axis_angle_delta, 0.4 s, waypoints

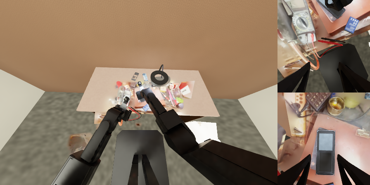R 556 -2 54, 39 19 -90, 40 -91 -2, 57. L 380 114 128, 38 -18 -91, -43 -90 0, 61. Base. Camera 217 25 683, 50 -1 -87, 0 -100 1

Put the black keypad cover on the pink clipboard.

right position: -0.2 -0.6 -0.4; rotation: -0.95 0.32 0.02 0.7; gripper: 5.8
left position: 0.0 0.0 0.0; rotation: 0.41 0.26 -0.88 0.8; gripper: 6.1
base: 0.0 0.0 0.0
